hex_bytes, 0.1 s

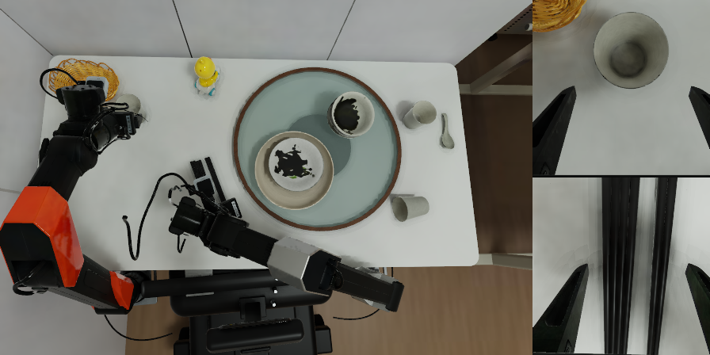R -87 819 61, -15 92 35, 93 1 37, 71. L -320 749 280, -1 81 59, 100 1 0, 86. Camera 853, 5 98 17, 100 -5 0

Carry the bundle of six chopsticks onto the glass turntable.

8008008008008008003278177FA8228007E380206D
